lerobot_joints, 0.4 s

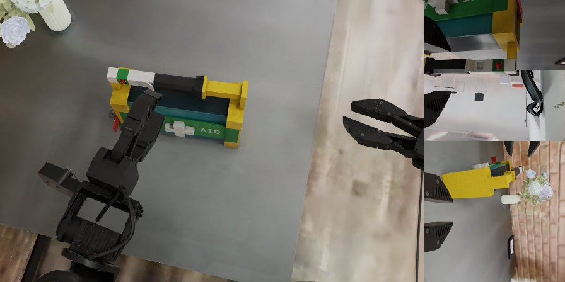R joints -46 -96 75 -125 -69 -10 14, 451 -214 182, 60 71 -37, 76 -65 1, 29. L joints 170 111 144 -144 145 -35 12, 494 144 224, 84 -49 -21, 20 -7 98, 60. Camera 197 81 901, 31 -4 -95, -12 -99 0
{"right_j1.pos": -46.2, "right_j2.pos": -96.5, "right_j3.pos": 75.3, "right_j4.pos": -125.5, "right_j5.pos": -69.2, "right_j6.pos": -9.9, "right_j7.pos": 13.9, "right_grip.pos": 27, "left_j1.pos": 170.3, "left_j2.pos": 110.9, "left_j3.pos": 144.4, "left_j4.pos": -144.2, "left_j5.pos": 145.0, "left_j6.pos": -35.0, "left_j7.pos": 11.8, "left_grip.pos": 55}

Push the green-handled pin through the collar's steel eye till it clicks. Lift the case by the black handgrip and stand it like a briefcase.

{"right_j1.pos": -46.2, "right_j2.pos": -96.5, "right_j3.pos": 75.3, "right_j4.pos": -125.5, "right_j5.pos": -69.2, "right_j6.pos": -9.9, "right_j7.pos": 13.9, "right_grip.pos": 27, "left_j1.pos": 167.2, "left_j2.pos": 99.0, "left_j3.pos": 141.2, "left_j4.pos": -151.8, "left_j5.pos": 155.1, "left_j6.pos": -39.8, "left_j7.pos": 2.9, "left_grip.pos": 56}
